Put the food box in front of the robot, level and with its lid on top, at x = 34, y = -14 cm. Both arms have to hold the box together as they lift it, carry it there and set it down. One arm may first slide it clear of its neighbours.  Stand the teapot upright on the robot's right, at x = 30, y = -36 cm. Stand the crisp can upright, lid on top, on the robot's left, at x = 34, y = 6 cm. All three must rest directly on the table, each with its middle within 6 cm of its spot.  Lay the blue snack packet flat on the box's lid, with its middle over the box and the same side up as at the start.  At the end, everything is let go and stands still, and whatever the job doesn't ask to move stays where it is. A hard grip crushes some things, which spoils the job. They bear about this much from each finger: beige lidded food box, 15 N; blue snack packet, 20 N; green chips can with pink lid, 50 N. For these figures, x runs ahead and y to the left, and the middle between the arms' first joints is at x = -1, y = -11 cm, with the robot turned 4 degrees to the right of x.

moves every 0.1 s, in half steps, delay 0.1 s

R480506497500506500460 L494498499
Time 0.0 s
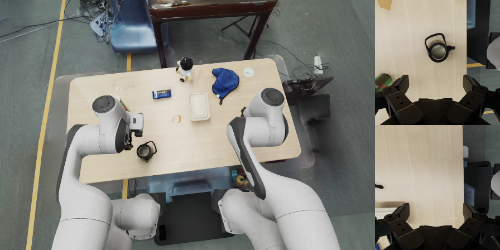C572 R567719318500600499504499400085e573633199 L442722308500600494504494400085e448633194

R462514494498510502460 L486494498
R434524492498518502460 L478490497
R413534489495522503475 L468488495
R405540487495524503491 L462486494
R403546487493524503500 L455484489
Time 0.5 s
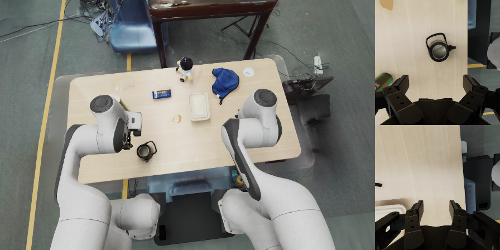C572 R560720317499600498496498400042e572633200 L441721308501600495504495400085e448633194

R403548489493524503500 L450480486
R401548489493524503500 L446478484
R426538493496518501500 L458482483
R426538493496518501500 L456482483
R422538492495520503500 L454480483
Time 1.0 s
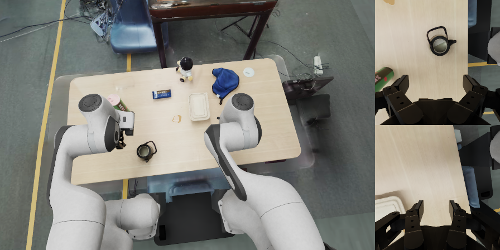C572 R544726315498600496484496401042e571632203 L434718309502600496504496400085e448633194

R408542490493522503500 L446478482
R427536491493518503500 L454480483
R425538491493518503500 L454480481
R418538492493520503500 L452480481
R406540492493524503500 L446478480
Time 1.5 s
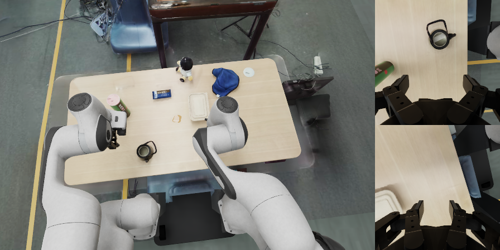C572 R532731313496600495474494404042e570630207 L428716308502600496504496400085e448633193

R424532492495518503500 L456482481
R418534494493518503500 L454482481
R414534493493522505500 L452480481
R402538491493526505500 L446478480
R422532492493520503500 L456482481
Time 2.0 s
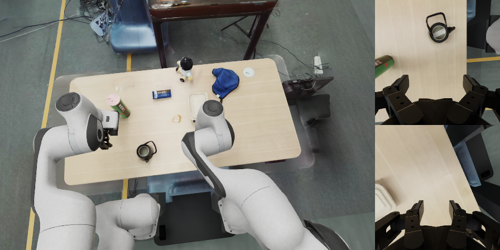C572 R519736312494600494463492407042e567628212 L421713307501600496504496400085e448633193

R418534492491520503500 L458484483
R412534493491522505500 L458484483
R400538491491526505500 L454484483495502503500
R420532492493520503500 L460488484495502503500
R417536489491522505500 L462488484493502503500
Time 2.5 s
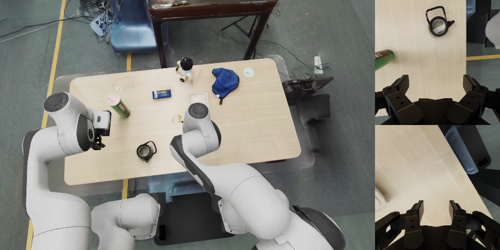C572 R505741310492599493452490413042e564627220 L415709306501600497504497400085e448633193

R412536491491524505500 L466490485493502503500
R401540489491528505500 L464490486493502503500
R419532490491522505500 L470492487493502503500
R415534487491522505500 L472494488493502503500
R411536488491526507500 L474496488493502503500
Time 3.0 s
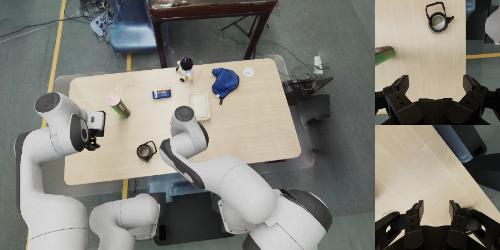C572 R492746309490599492441487420042e561626229 L411707305501600497504497400085e448633193

R401538487491530507500 L473498490493502503500
R419532488491524505500 L475498490494500501500
R417534485491524505500 L479500489492500501500
R413536489491524505500 L481502489491502503500
R404540489491528505500 L485502492491502503500
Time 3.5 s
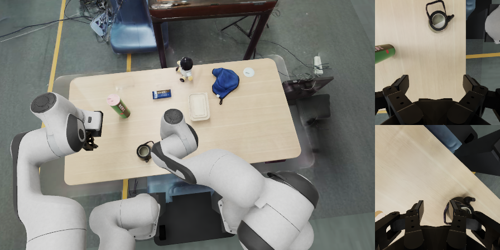C572 R479751307485598491431483430042e557626239 L409707305501600498504498400085e448633193

R425534491493520503500 L485502492491502503500
R421538490492520501500 L485502492491502503500
R416540491492520501500 L486502496494502501500
R403542489493524503500 L490502498
R421536490493518503500 L494502501
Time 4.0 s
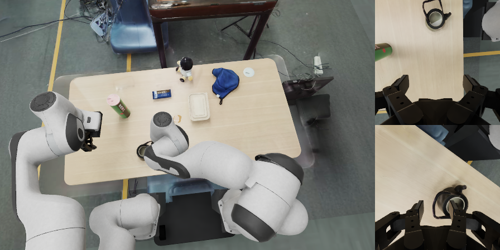C572 R466755306482598490422480441042e553628250 L408707304500600495504495400085e448633194

R417538487493518503500
R421538490493518503500
R420536492494520501500
R436530494494514501500
R444530497496514501500
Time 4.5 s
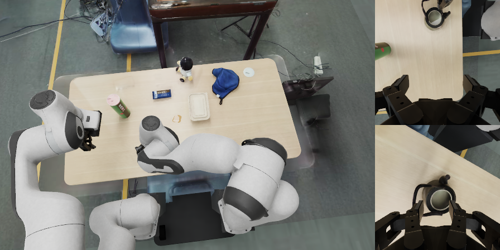C572 R452760303479597490416477450042e548632260 L407707304500600494503494400085e448632195

R451526501496512501500e462522525
R455526501498512500500e459520514
R460522498498512500500
R462518494496512501500
R467516493496510501500
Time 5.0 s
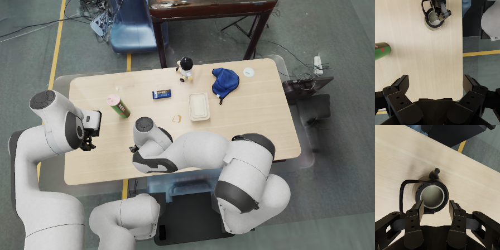C572 R446763303479597490414477455042e543635264 L407707304500600494503494400085e448632195

R470516497496510501500
R470518497496510501500e468514499
R470518497496510501500e464514495
R472518496498508502500
R477514494
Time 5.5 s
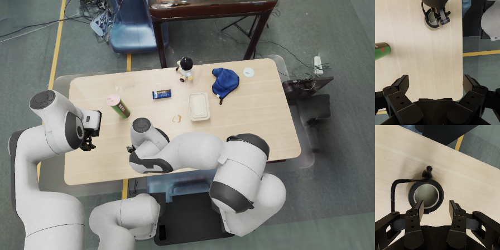C572 R442765303478597490412476460042e540636264 L407707304500600494503494400085e448632195

R484512498
R490510500
R492510501
R490510500
R492508499
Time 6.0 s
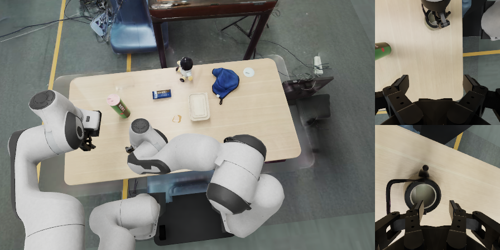C572 R441765302477597490411475461042e538637263 L407707304500600494503494400085e448632195

R494504497
hold
L502504498
L502504498
L502504498
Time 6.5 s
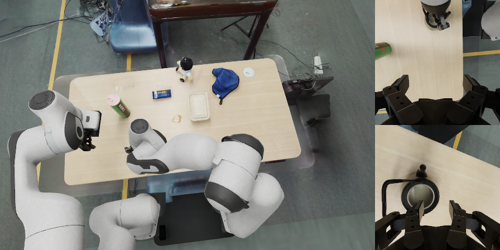C572 R439766302477597489411475461042e537638264 L407706304500600494503494400085e448632195

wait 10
R498516498
R495534495
R491548493
R487562492e456528507
R485570494e448532506
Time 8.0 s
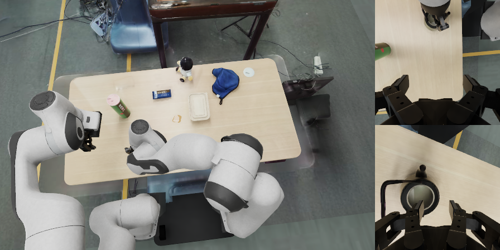C572 R439768302477597490411475461042e536638264 L407707304501600494503494400085e448632195

R483568493
R483554495
R480546499
R479538503
R481536505e462524496
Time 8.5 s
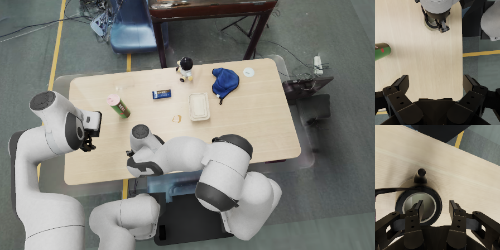C572 R439777300477597490411475461042e530641264 L407707304501600494503494400085e448632195

R481536503e461524492
R481530503
R480530499
R482532501
R483534504
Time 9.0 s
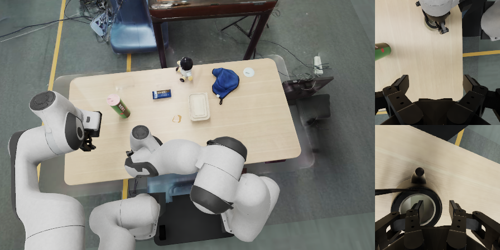C572 R438780300477597490411475461042e527643262 L407707304501600494503494400085e448632195

R485530504e470522499
R485526504e474518498
R485520504
R486518502
R488518502
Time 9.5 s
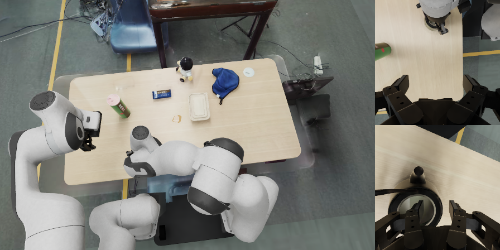C572 R437781300477597490411475462042e525644262 L407707304501600494503494400085e448632195

R490518502
R491518503
R494514501
R496508501
hold
